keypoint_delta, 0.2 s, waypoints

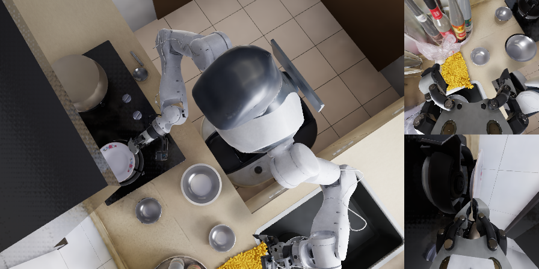R -303 1279 189, -77 31 -55, -25 -95 -18, 2. L 195 1142 -212, -78 61 -14, -17 0 99, 121. Camera 1574, 0 98 20, 100 0 0

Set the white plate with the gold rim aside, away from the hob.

R502483503496484497500492500
